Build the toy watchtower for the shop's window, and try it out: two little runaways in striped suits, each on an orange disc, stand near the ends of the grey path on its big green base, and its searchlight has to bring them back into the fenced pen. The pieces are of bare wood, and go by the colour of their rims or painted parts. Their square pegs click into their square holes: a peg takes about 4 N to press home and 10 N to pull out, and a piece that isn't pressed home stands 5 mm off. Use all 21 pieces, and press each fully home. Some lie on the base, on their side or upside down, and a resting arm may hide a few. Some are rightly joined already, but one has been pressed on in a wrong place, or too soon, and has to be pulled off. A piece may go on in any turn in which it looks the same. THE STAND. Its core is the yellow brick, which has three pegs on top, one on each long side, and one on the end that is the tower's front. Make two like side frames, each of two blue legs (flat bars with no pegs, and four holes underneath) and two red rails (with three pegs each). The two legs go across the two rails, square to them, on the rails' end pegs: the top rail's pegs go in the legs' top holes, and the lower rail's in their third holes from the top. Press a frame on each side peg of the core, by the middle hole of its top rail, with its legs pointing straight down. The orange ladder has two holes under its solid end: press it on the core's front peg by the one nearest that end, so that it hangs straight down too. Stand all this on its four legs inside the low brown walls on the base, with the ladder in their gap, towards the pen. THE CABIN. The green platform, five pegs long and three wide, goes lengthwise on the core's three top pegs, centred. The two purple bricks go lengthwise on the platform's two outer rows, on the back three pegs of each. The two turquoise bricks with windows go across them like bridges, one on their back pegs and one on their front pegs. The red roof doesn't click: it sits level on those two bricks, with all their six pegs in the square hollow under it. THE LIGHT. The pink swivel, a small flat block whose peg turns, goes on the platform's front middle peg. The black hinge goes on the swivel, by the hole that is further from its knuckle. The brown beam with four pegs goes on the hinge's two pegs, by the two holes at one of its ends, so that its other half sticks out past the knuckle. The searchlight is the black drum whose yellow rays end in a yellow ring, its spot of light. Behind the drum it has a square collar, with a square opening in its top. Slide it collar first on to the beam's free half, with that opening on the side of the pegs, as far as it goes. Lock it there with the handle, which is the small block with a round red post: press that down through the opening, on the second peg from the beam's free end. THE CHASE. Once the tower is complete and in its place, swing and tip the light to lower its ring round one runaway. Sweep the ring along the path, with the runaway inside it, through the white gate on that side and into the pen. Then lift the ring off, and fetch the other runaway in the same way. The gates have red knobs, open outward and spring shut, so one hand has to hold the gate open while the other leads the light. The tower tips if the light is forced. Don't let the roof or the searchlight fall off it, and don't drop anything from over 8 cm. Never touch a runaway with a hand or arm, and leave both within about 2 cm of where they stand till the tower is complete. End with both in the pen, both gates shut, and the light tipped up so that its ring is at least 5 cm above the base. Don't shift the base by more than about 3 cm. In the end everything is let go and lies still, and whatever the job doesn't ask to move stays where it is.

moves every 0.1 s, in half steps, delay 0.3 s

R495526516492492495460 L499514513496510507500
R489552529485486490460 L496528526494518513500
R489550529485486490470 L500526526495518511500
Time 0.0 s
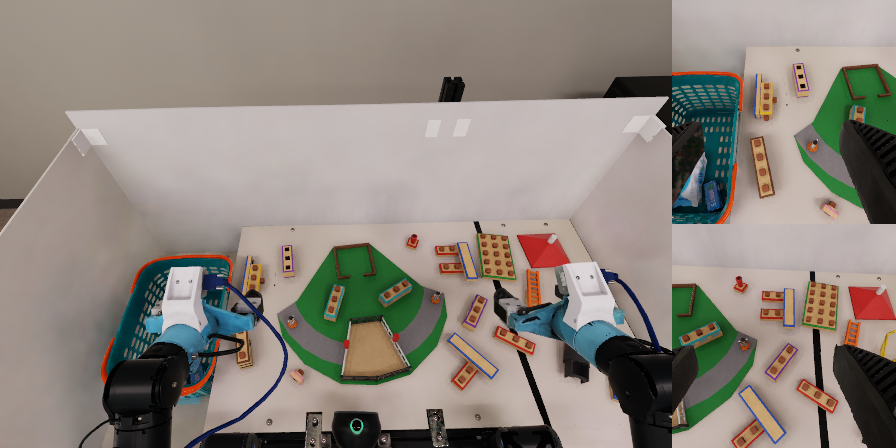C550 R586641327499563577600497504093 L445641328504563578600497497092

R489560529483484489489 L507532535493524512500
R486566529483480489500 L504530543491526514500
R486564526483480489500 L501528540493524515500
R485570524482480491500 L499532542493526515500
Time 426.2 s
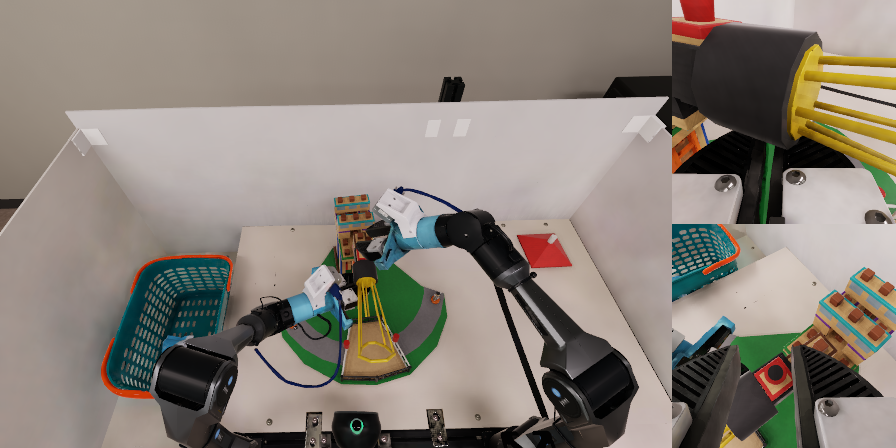C550 R513649365437566541555501584034 L516682356588520543545497411004

hold
R494510506500500500466
R486518510500500500466
R486522510500500500479
R489528510
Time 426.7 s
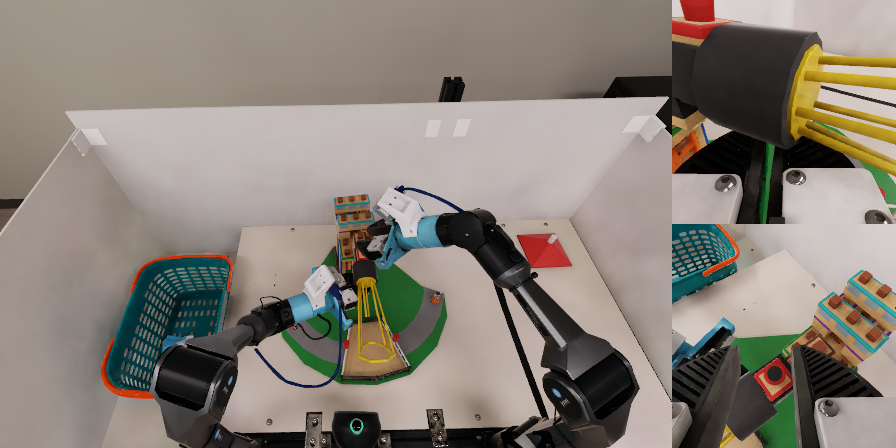C550 R513649365437566541555501584028 L516682356588520543545497411004

R491530506
R492532502
R492530502
R492530502
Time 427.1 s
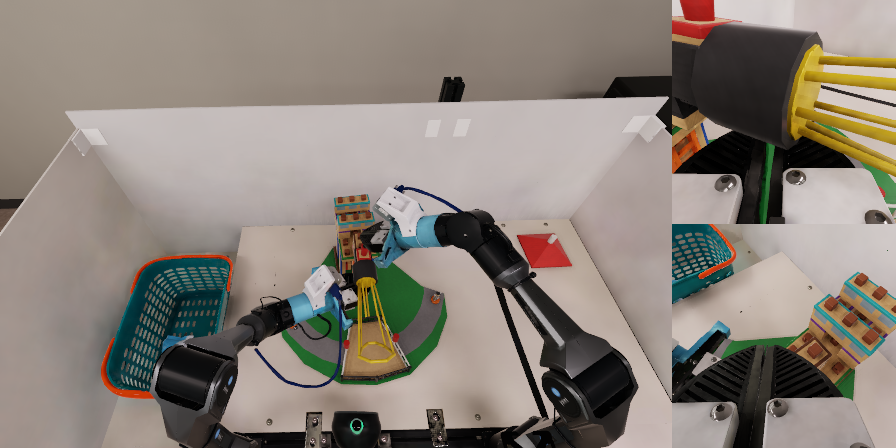C550 R513650366437565543556500583000 L516682356588520543545496411004

R491538499496498500500 L499496502
R492548497494498499500 L499492502
R496556495492498495500 L501490503501502498500
R497560493488498493500 L501488503
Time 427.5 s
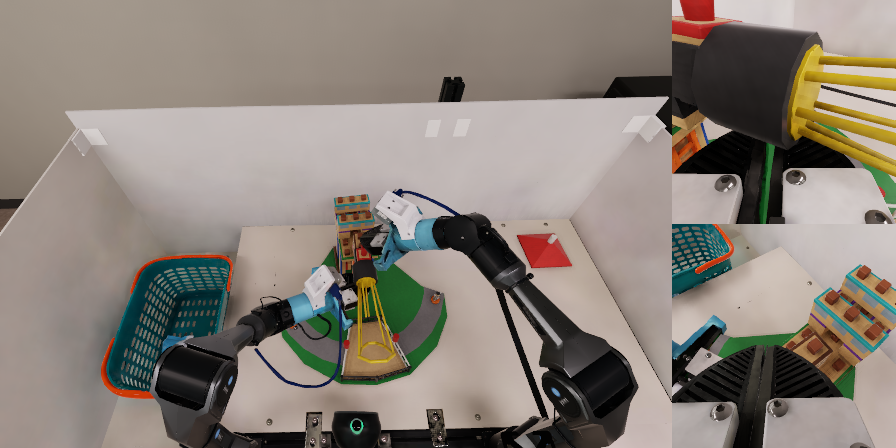C550 R513653366437566542556500583000 L516682356588520543545496411004

R499556490488496493500 L503486502
R499554490488496493500 L503486502
R499554490488496493500 L503486502
R499554487488496493500 L503484502
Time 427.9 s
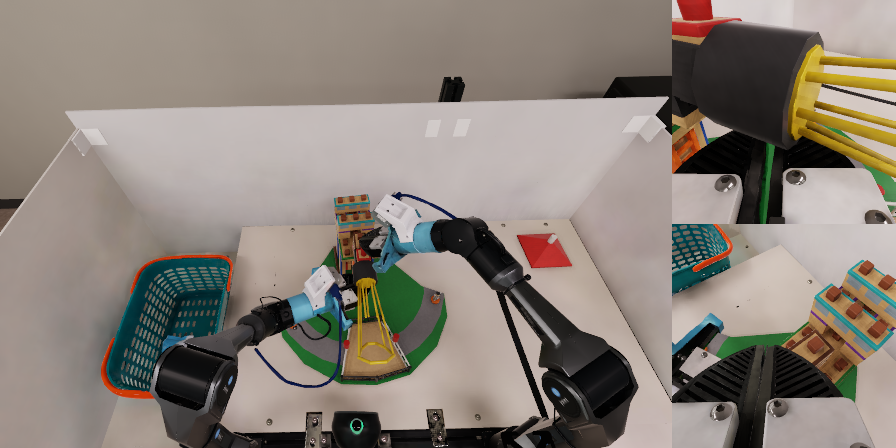C550 R513655367437565543556500583000 L516683356588521543544496410004

R496538491492496495500 L502490501
R495520492494498499500 L502496501502500501500
R497510493 L502498501
R497502493 L500500500
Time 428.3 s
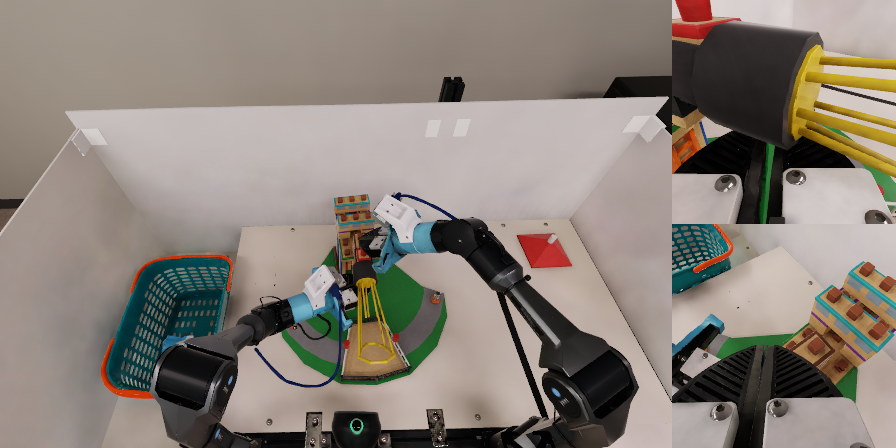C550 R513655367437565543556500583000 L516683356588521543544496410004

R496494495495498497500
R497488498
R497480501500500500500
R496474502
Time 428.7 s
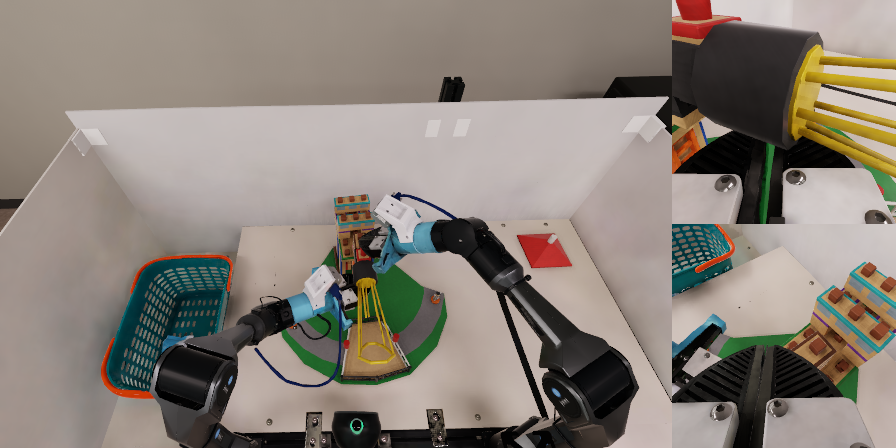C550 R513655366437566541555500584000 L516683356588521542544496410004

R495474504
R499476502503500502535
R503478499503502502535
R507480497501502503525
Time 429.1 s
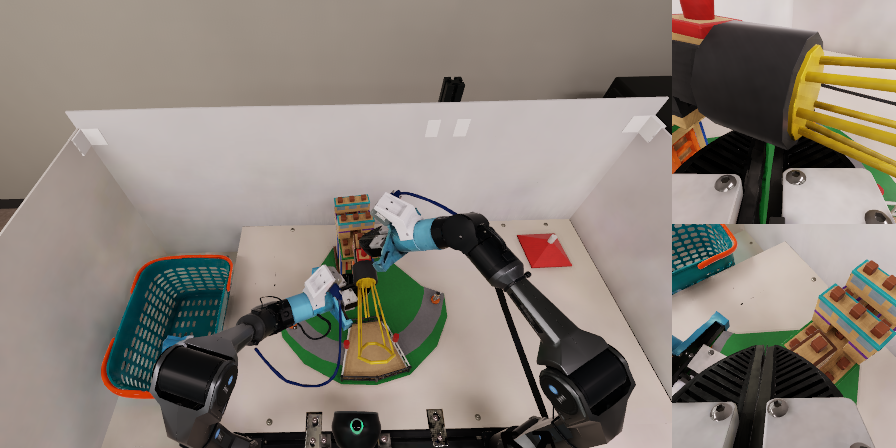C550 R513653366437567540555501584000 L516683356588521542544496410004

R509474496502502504507
R509472496
R506472499505502503500
R502476501
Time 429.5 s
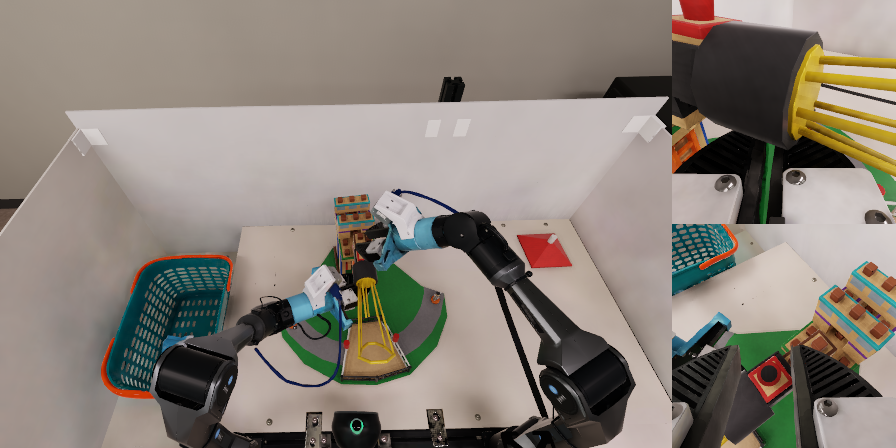C550 R513652365438567540555501584034 L516682356588521543544497410004

R499478502
R499478502
R499478502
R500482500
